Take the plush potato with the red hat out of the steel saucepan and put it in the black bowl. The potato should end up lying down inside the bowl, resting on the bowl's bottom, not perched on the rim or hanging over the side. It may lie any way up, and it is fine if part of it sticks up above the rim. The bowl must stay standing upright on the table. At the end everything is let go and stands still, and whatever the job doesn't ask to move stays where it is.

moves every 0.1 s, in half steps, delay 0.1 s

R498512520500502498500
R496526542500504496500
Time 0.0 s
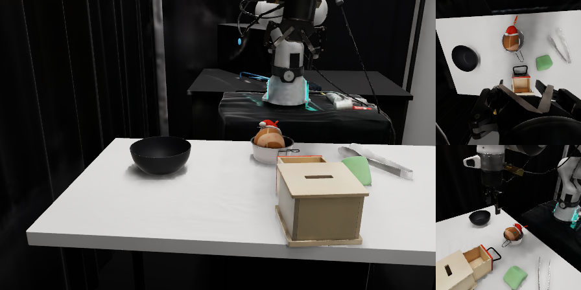C520 R544548506491600498599509491084e563438618

R492540564500504494500
R490544582500506494500
R492540584498506494500
R492538588496504494500
R494538590496504494500
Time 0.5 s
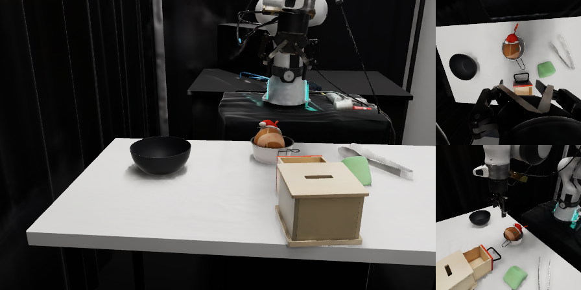C520 R542557516492600501599508489084e562437621

R494536586496504494500
R494540586496504492500
R494542584496504492500
R494542578494502492500
R492546578494502494500
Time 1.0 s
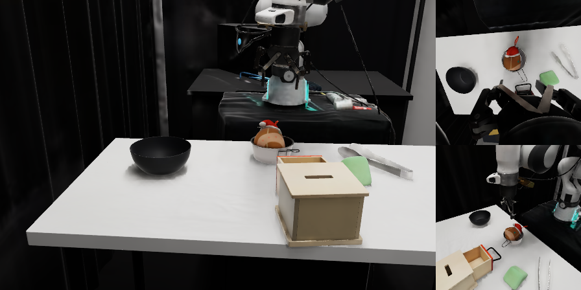C520 R541567531495600501599505486084e562436626

R494548574496502494500
R494546570496502494500
R496530550496502494500
R496526538496502496500
R494522530494502496500
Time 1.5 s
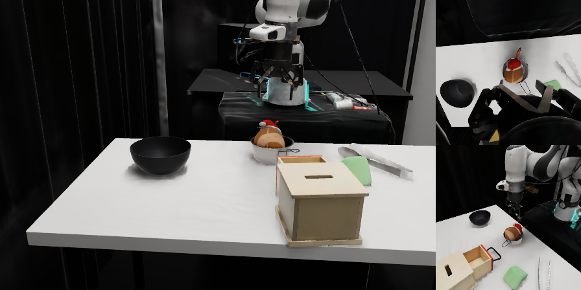C520 R540577542498600502599503484084e562436628

R494522526494502496500
R494520524496500496500
R494518520
R494516516
R494516512
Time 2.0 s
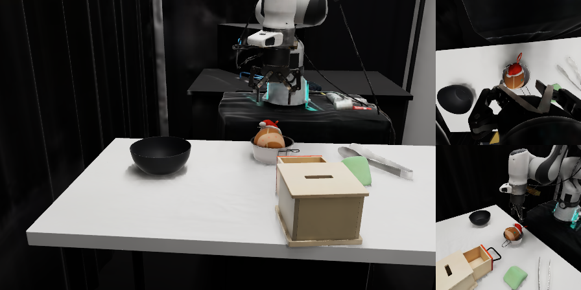C520 R540581546499600501599502483084e561436628

R494516512496502496500
R492518510
R492516510
R492510506
R492506504
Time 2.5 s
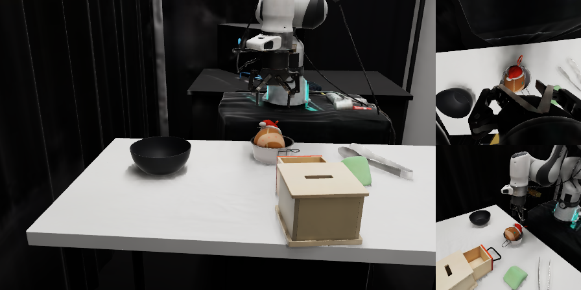C520 R540583548500600501598501482084e561436628

R492502500
R492502500
R492502500
R492502500
R494502500
hold
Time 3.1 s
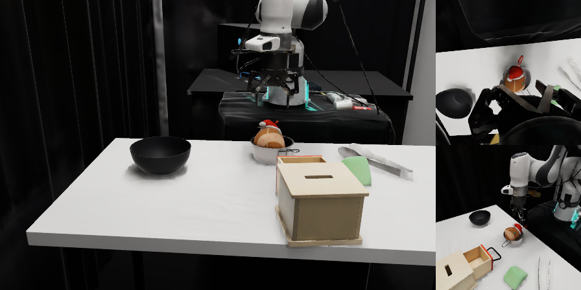C520 R539584548500600500598500482084e561436627

hold
hold
hold
R500520498
R500540496
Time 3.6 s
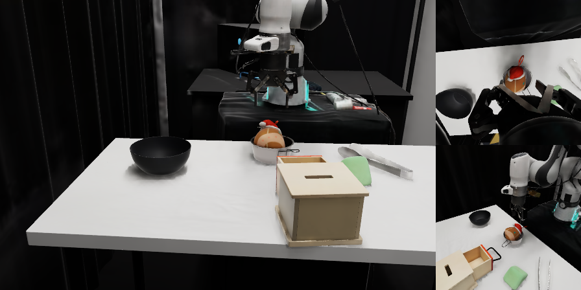C520 R539584548500600499598500482084e561437625

R500564496
R500576498
R500578496
R500556496
R502546494
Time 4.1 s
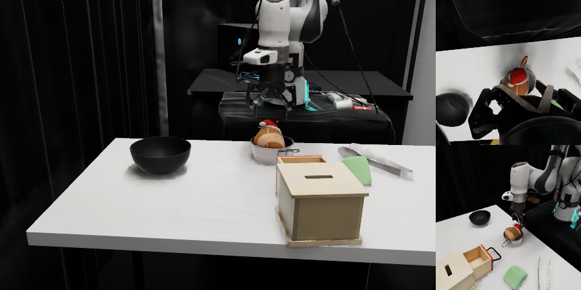C520 R539595548500600499598500482084e559439617

R502536488
R502532486
R504528484
R504526486
R506524484
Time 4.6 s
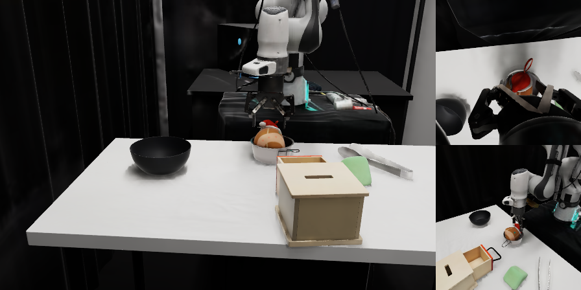C520 R538602549500600499598500482084e558442609

R506522486
R506522486
R506520486
R506514486
R506508486
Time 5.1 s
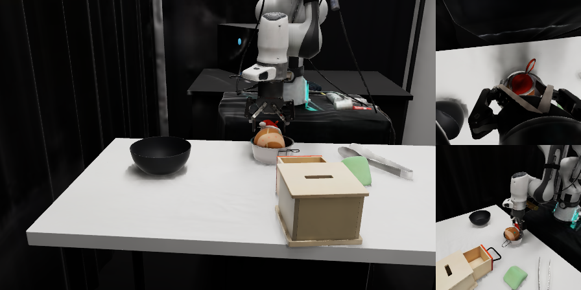C520 R538605549500600500598500482084e557444606

R506504486
R506502486
R504500488
R502500494
hold
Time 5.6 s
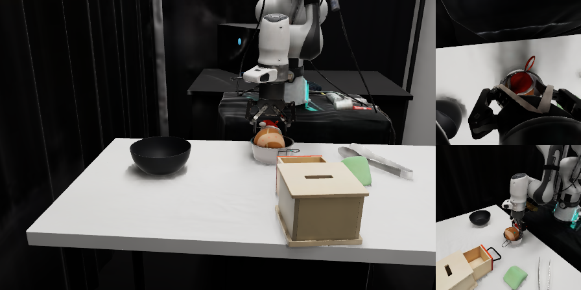C520 R539605547500600499598500483084e557444604

hold
R500500502502502500460
R502500502502502500460
R502500502502502500460
R502500502502502500460
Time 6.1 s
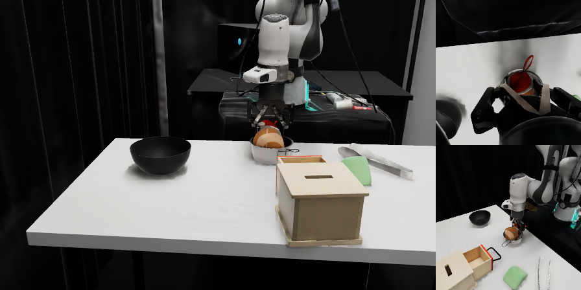C520 R539605547500600499598500482062e557444604

R502500502502502500460
R502500502502502500460
R502500502502502500460
R502500502500502500460
hold
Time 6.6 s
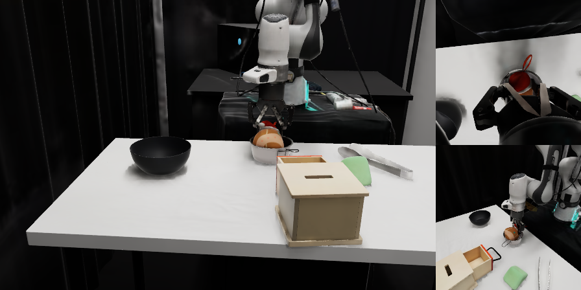C520 R539605547500600500598500481062e557444605

R504474502
R506448504
R506404504
R504366502
R468356492
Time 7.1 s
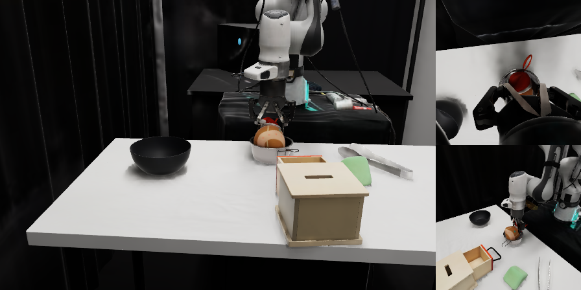C520 R540599547501600502598499481061e558442610

R434364488
R408404484
R396444484
R394476484500494502490
R394494480500492502490
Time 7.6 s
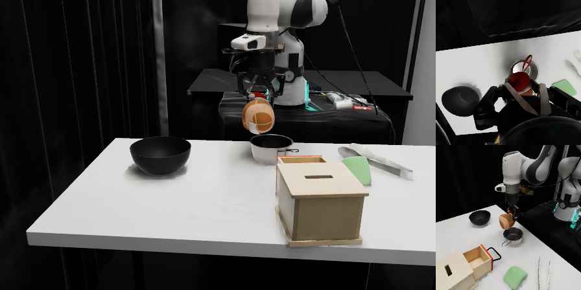C520 R527581544501600499598499478061e558437623

R394500474502492502490
R396504470502494502490
R396504468
R396504466
R396504468
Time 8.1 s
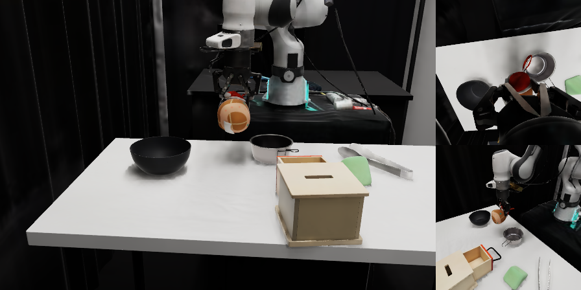C520 R508581540500600500598500479061e554440616

R394504468
R394504466
R394504466
R394504466
R394504466
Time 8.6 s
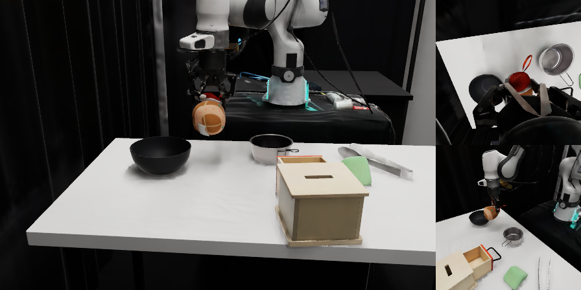C520 R492581536500600501598500479061e549444609

R394504466
R394504466
R394504466
R400504468
R420504472
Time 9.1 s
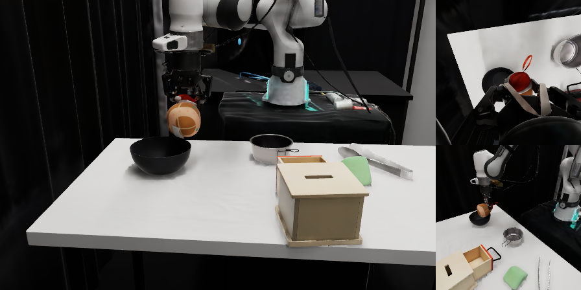C520 R475581531500600501598500479061e543449602

R432512476
R444518478498494500490
R452520480498494500490
R458518484
R462516484
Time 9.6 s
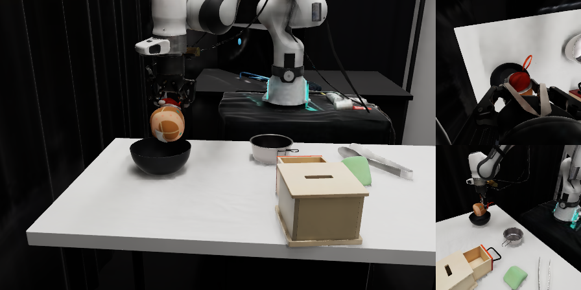C520 R466584529499600502598501480061e538454597

R466512486
R468508488
R470508488
R472508488496496498490
R476506488496496498490
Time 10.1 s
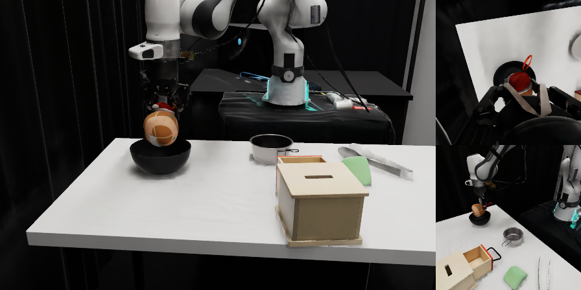C520 R461586528499600502598501480061e536457595

R480504490496496498490
R486500490496496498490
R488498492496496498490
R490498492496496498490
R492498492496496498490
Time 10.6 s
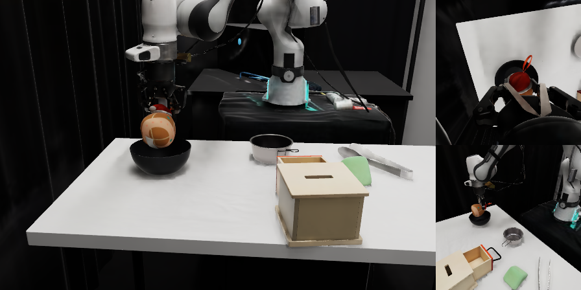C520 R460587527500600501598501480061e535458594

R492498494
R494500496
hold
hold
hold
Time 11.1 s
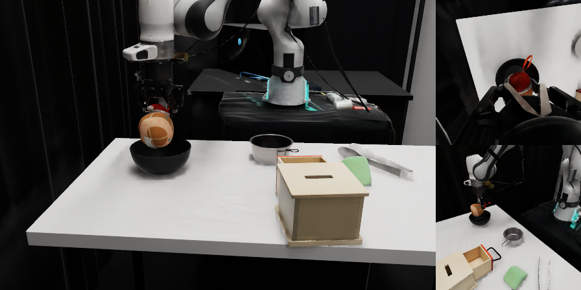C520 R459587526500600500598500481061e534459593

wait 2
R500524502
R500546502
R500548502
R496554498
R492550496
R490544494
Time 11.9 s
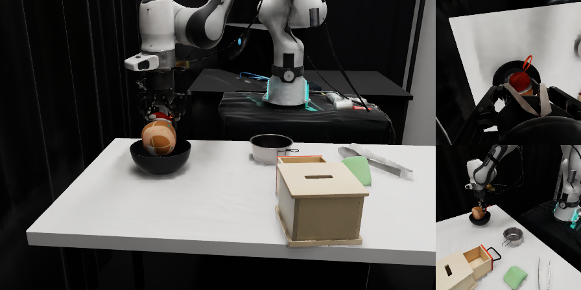C520 R461595527502600501598498481061e532461591

R490538494
R490532494
R490526494
R492522494
R492522494
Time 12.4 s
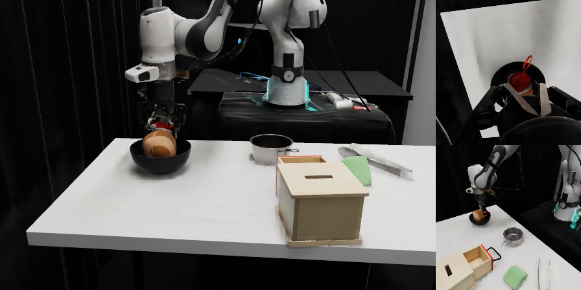C520 R460601527502600501598498481060e530465589

R492520494
R492520494
R492514494
R492508494
R492504494
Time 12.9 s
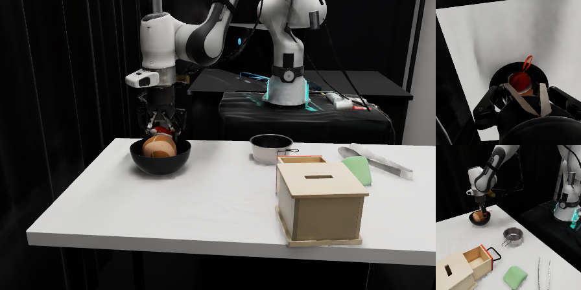C520 R460604527502600501598498481060e530466588

R492500494
R494500496
hold
hold
hold
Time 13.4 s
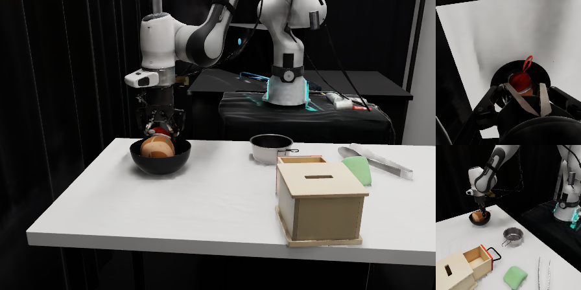C520 R459604526500600500598500481060e530466588

hold
hold
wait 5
R502500504500500500524
R502500504500500500524
R502496502500500500524
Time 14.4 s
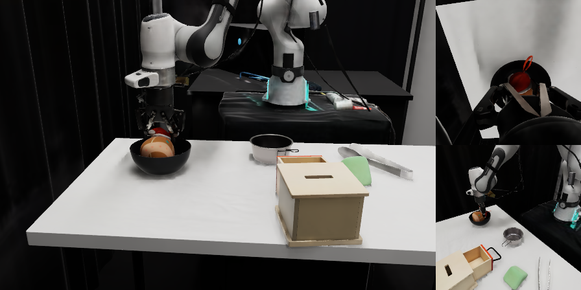C520 R459604526500600500598500481066e530466588

R502494502500500500518
R500474502500500500509
R502454502
R502412502
R504376504
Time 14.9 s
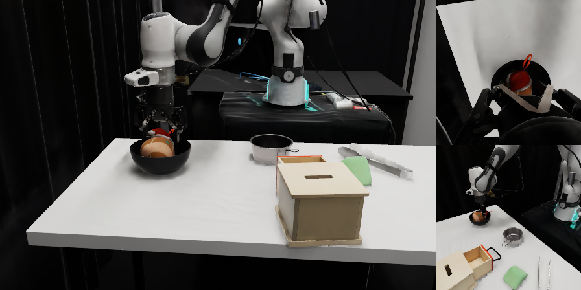C520 R459601525499600499598500481084e531464590

R506358512
R508352518
R508394522506500500500
R510438524508500500500
R510476524510500500500
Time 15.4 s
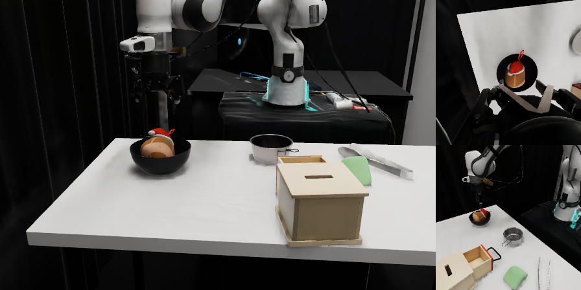C520 R458579523501600495598499482084e534456596

R510496524510500502500
R508500520510500502500
R504496518510502502500
R504492512508502502500
R502492508
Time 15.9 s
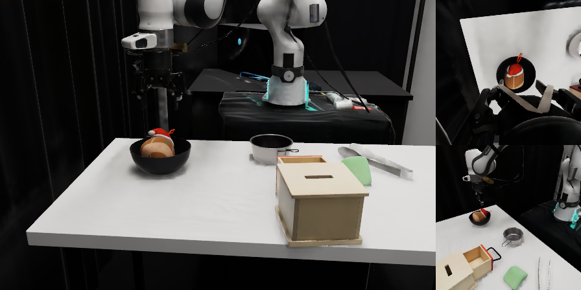C520 R459580526500600499598500482084e535455597

R500492504
R500494502
R500496502
hold
hold
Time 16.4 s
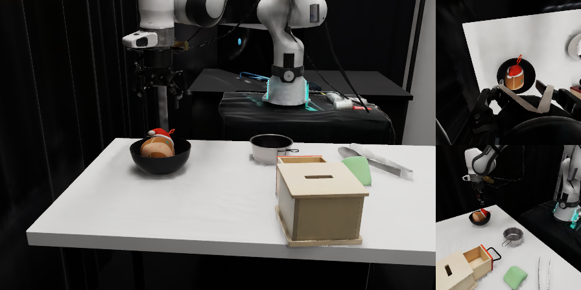C520 R459579526500600500598500482084e536455597

hold
hold
hold
hold
hold
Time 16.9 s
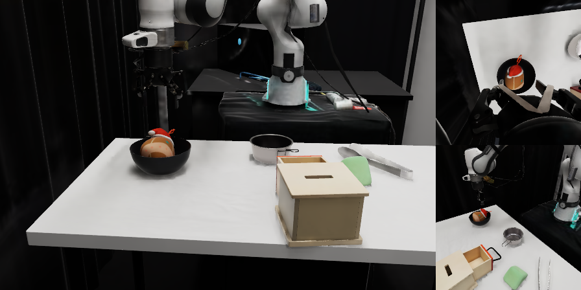C520 R459579527500600500598500482084e536455597

hold
hold
hold
hold
hold
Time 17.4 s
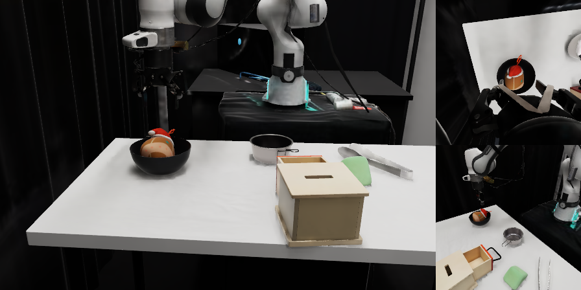C520 R459579527500600500598500482084e536455597

hold
hold
hold
hold
hold
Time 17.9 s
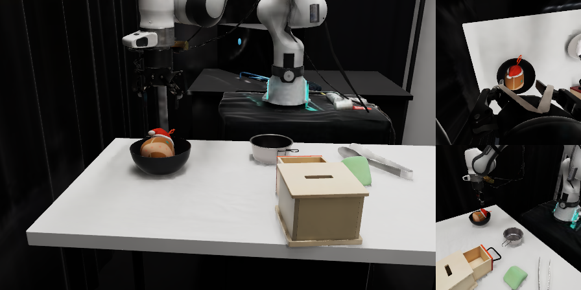C520 R459579527500600500598500482084e536455597

done
